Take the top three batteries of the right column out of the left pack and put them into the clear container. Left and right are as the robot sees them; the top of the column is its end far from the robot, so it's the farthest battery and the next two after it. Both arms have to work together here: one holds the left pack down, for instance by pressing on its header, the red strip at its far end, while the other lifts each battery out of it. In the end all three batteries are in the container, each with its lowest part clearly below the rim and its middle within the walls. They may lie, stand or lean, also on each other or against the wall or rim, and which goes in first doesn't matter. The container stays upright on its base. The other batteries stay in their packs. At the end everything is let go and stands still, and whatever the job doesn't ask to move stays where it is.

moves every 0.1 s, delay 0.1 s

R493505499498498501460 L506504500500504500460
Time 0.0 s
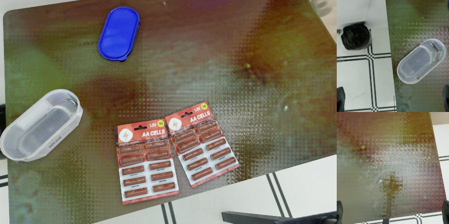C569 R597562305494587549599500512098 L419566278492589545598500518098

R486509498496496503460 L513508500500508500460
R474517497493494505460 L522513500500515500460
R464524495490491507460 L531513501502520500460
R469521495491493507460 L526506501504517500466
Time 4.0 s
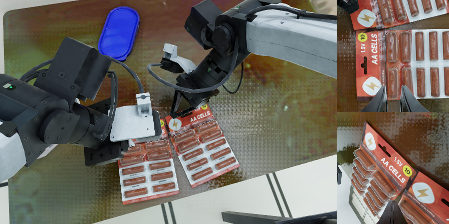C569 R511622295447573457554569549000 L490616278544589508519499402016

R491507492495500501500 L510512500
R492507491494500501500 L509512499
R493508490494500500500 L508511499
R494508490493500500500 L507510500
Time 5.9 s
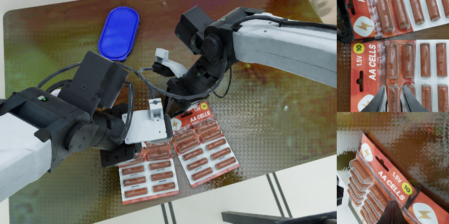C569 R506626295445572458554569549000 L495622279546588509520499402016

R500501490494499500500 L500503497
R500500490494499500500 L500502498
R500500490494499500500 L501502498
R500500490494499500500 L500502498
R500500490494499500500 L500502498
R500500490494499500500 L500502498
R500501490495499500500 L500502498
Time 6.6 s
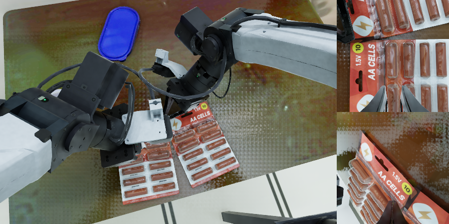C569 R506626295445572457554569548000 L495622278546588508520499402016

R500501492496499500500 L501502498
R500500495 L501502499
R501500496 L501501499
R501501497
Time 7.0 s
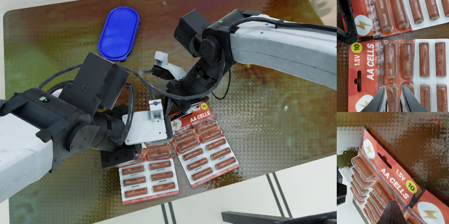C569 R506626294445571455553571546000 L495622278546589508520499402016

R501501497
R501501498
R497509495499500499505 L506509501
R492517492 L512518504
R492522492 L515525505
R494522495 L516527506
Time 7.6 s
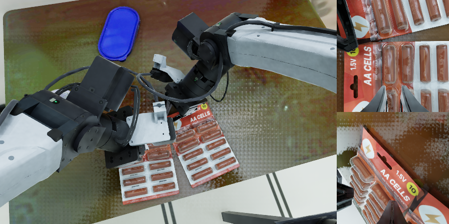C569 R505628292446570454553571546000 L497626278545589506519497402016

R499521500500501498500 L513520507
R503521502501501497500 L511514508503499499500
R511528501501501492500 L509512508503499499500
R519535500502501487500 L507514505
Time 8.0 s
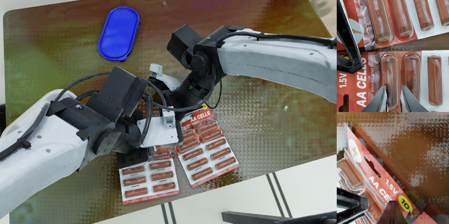C569 R504634291447570453554571545000 L501633279546589507519498402016

R525544499503500482500 L500518501499499502500
R531555497503500478500 L493523499497499505500
R531554498503500478500 L491523499496499506500
R531553498503500478500 L491522499497499506500
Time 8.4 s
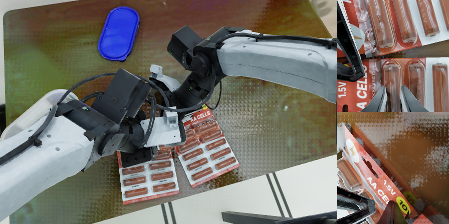C569 R504634291447570453554571545000 L503634280547588507519498402016

R531553498503500478500 L491522498497499506500
R531553498503500479500 L491522498497499506500
R531553497503500478500 L491522498497499506495
R531553497503500478500 L491522498497499506495
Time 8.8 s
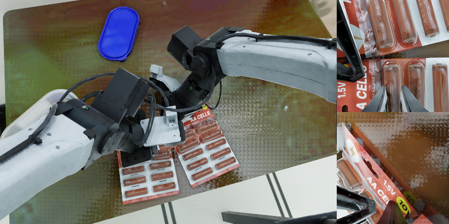C569 R504634291447570453554571545000 L503634280547588507520497402016

R531553497503500478500 L491522498498499506495
R531553498503500478500 L491521497498500507493
R531553498503500478500 L491521497498500507495
R531553497503500478500 L491521497498500507495
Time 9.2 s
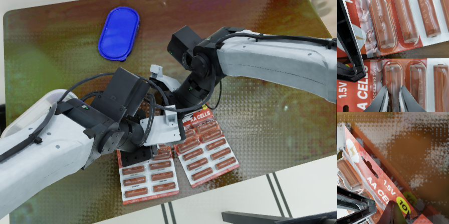C569 R504634291447570453554571545000 L503634280548588507520497402013

R531553498503500478500 L497511499499500504505
R531553498503500478500 L503501500501500502500
R531553498503500478500 L503489500
R531553497503500478500 L503477500501501503500
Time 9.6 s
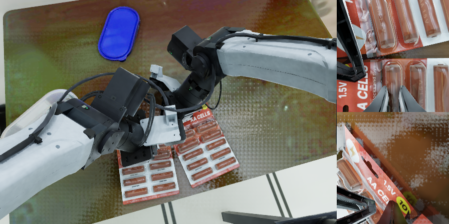C569 R504634291447570452554571545000 L503634280547588507520497402013

R531553498503500478500 L496464501501504505500
R531553498503500478500 L489453502501507506500
R531553498503500478500 L483446502501509507500
R531553498503500478500 L469457502501510508500
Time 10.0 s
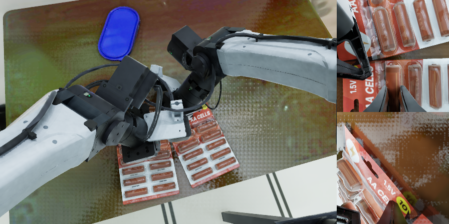C569 R504634291447570452554571545000 L503626281543590506517498401013

R531553497503500478500 L456471502500509510500
R531553498503500478500 L447481502499509511500
R531553498503500478500 L460485500499509508500
R531553498503500478500 L463485502501510507500
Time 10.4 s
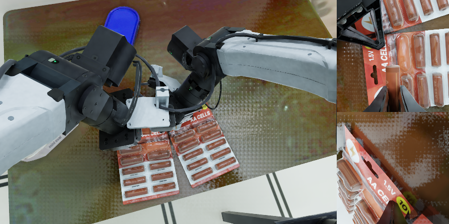C569 R504634291447570452554571545000 L492619284536593503511499401013

R531553498503500478500 L461487504501510507500
R531553498503500478500 L454488507501510507500
R531553498503500478500 L462489506501508506500
R531553498503500478500 L463491505500510506500
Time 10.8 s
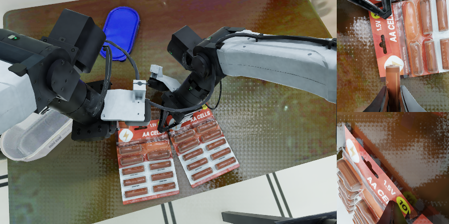C569 R504634291447570452554571545000 L480617287531595502505501400013

R531553498503500478500 L461493505499511507500
R531553497503500478500 L456494507499511508500
R531553498503500478500 L462495504499508507500
R531553498503500478500 L462495502498509507500
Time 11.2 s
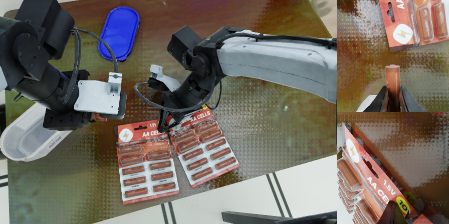C569 R504634291447570452554571545000 L468616290525597502499502400013

R531553498503500478500 L463494502498510507500
R531553498503500478500 L462494504498509507500
R531553497503500478500 L464494503498508506500
R531553498503500478500 L475495499497507505500
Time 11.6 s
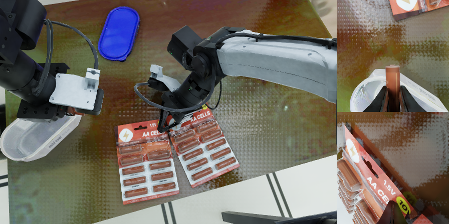C569 R504634291447570452554571545000 L458615293520598501493502400013

R531553498503500478500 L480495498497507504500
R531553498503500478500 L482496497497506503500
R531553498503500478500 L481495498497505503500
R531553498503500478500 L483495498497504503500
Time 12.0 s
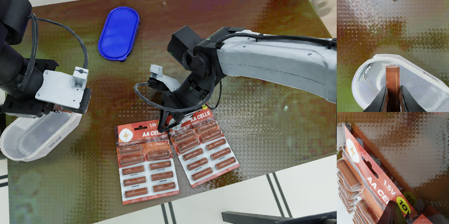C569 R504634291447570452554571545000 L452615294516599500488502401013

R531553498503500478500 L485495498497503503500
R531553498503500478500 L487495496497503502500
R531553497503500478500 L486496496497503502500
R531553497503500478500 L486496496497503502500
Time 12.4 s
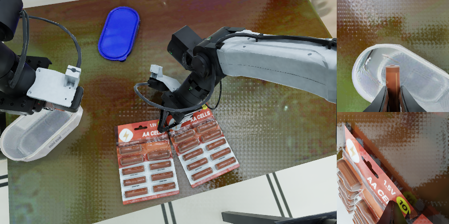C569 R504634291447570452554571545000 L448615295514599499486501401013

R531553498503500478500 L489496497497502502500
R531553498503500478500 L492495496497502501500
R531553498503500478500 L495495495
R531553498503500478500 L495496495
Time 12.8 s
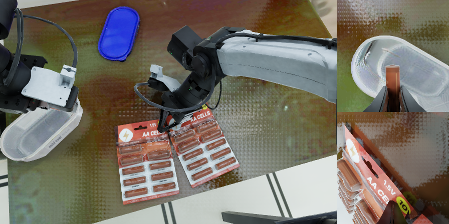C569 R504634291447570452554571545000 L446615296513599499484501401013

R531553498503500478500 L495496494
R531553498503500478500 L496496495
R531553497503500478500 L496496495
R531553497503500478500 L496496495
R531553498503500478500 L496496495
R531553498503500478500 L496496495
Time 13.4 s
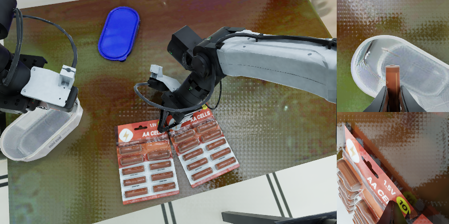C569 R504634291447570452554571545000 L446615296513599499484501401013

R531553498503500478500 L496496495
R531553498503500478500 L497498496
R531553498503500478500 L499499497
R531553497503500478500
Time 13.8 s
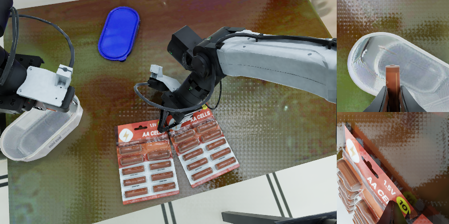C569 R504634291447570452554571545000 L445614295513599497484499401013

R531553498503500478500
R531553498503500478500
R531553497503500478500
R531553498503500478500 L499511501
R531553498503500478500 L499523501
R531553498503500478500 L500535501
R531553498503500478500 L502542500
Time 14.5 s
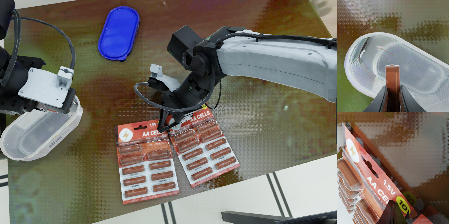C569 R504634291447570452554571545000 L445616294513599495483498401013

R531553498503500478500 L503537503
R531553498503500478500 L503530506504500500500
R531553498503500478500 L504524508505500500500
R531553498503500478500 L504522506504500500500
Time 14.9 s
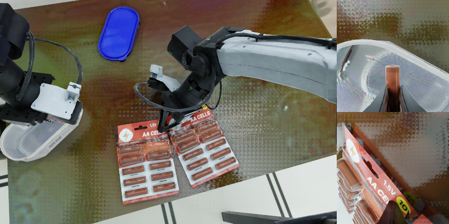C569 R504634291447570452554571545000 L445627293513599494483496401013

R531553497503500478500 L503517505
R531553498503500478500 L503511503
R531553498503500478500 L502506503502500500514
R531553498503500478500 L502504501
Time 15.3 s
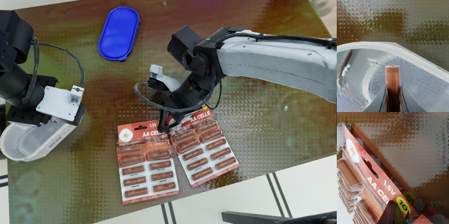C569 R504634291447570452554571545000 L445631294513599496483498401015

R531553498503500478500 L501491500501500500496
R531553498503500478500 L499477500500500500490
R531553498503500478500 L502455498500496496495
R531553498503500478500 L505438496501492492500
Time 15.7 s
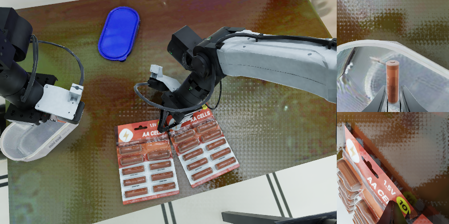C569 R504634291447570452554571545000 L445628295513599496483498401015

R531553497503500478500 L520448485500490489500
R531553498503500478500 L533464475500488487500
R531553498503500478500 L545481469498488487500
R531553497503500478500 L537492476497491490500
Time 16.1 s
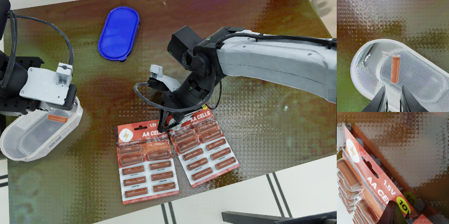C569 R504634291447570452554571545000 L449614294519598500491502400016

R531553498503500478500 L538495481499491490500
R531553498503500478500 L539496483500490490500
R531553498503500478500 L545497479501489489500
R531553498503500478500 L538494487503492490500
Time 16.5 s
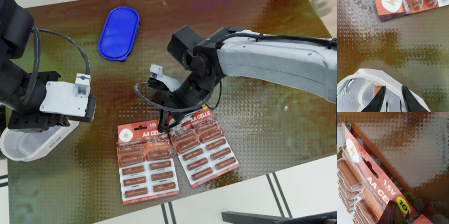C569 R504634291447570452554571545000 L459615286526597497498497400016

R531553498503500478500 L538494490504491490500
R531553498503500478500 L540495490504490490500
R531553498503500478500 L545497486504489489500
R531553498503500478500 L538495490504491490500
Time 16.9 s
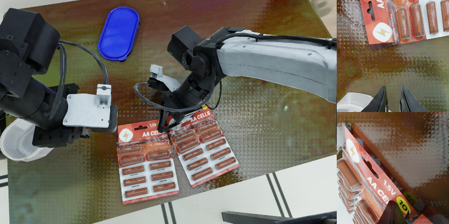C569 R504634291447570452554571545000 L470615281531595498504497400016

R531553498503500478500 L537496493504490489500
R531553498503500478500 L540499493504489488500
R531553498503500478500 L545502489504488487500
R531553498503500478500 L538498493504491488500
